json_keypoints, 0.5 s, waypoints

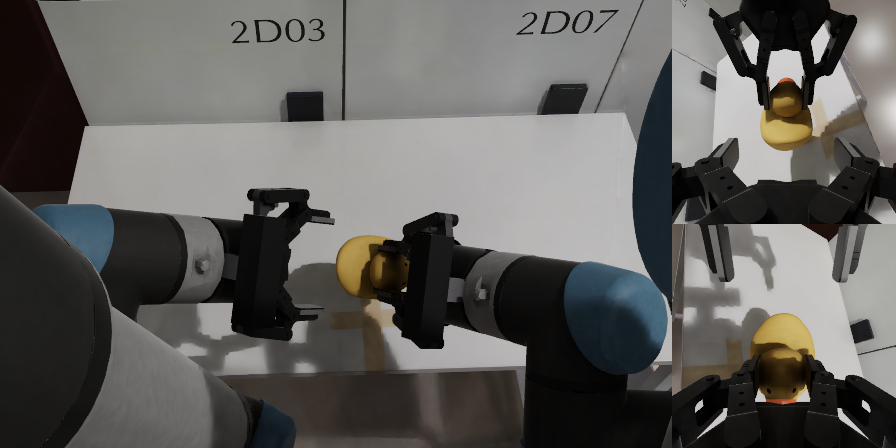R 449 -16 119, 56 49 -66, 81 -15 57, 37. L 443 61 148, 34 -67 -66, -80 15 -58, 85. Camera 61 59 769, 57 -2 -82, -4 -100 0
{"right": {"points": [381.9, -75.2, 198.6, 426.2, -11.8, 102.5, 472.3, -20.2, 135.3]}, "left": {"points": [401.3, 141.7, 226.8, 400.5, 69.1, 117.8, 484.7, 53.0, 178.4]}}

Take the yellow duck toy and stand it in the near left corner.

{"right": {"points": [381.9, -75.1, 198.4, 440.9, -14.5, 112.7, 457.4, -17.5, 124.3]}, "left": {"points": [428.6, 88.4, 170.9, 429.3, 15.3, 62.2, 512.6, -0.5, 124.0]}}
